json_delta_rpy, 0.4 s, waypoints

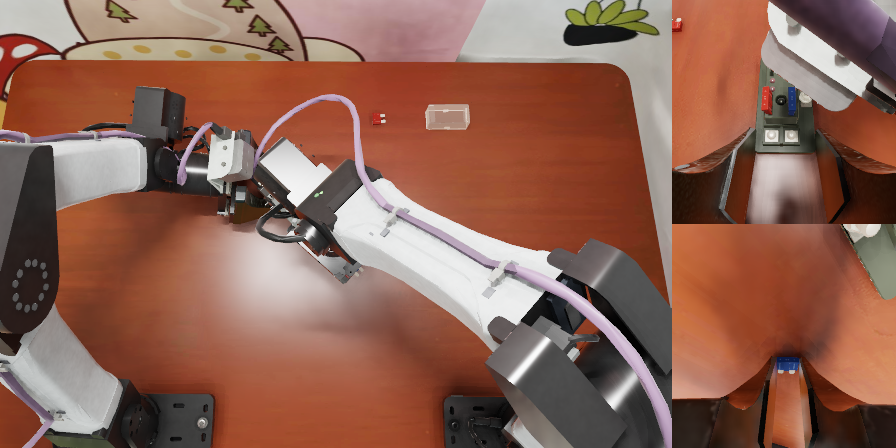R 212 -27 14, 5 5 -100, 75 -66 1, 18. L 314 71 18, -2 -97 -24, -100 1 2, 48. Camera 103 -9 675, 24 0 -97, 1 -100 0

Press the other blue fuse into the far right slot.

{"right": {"position": {"x": -1.1, "y": -6.9, "z": 24.3}, "rotation": {"roll": 0.2, "pitch": 0.2, "yaw": -6.3}, "grip": 0.04}, "left": {"position": {"x": -1.9, "y": -1.3, "z": -0.9}, "rotation": {"roll": 0.5, "pitch": -0.4, "yaw": -0.3}, "grip": 0.43}}
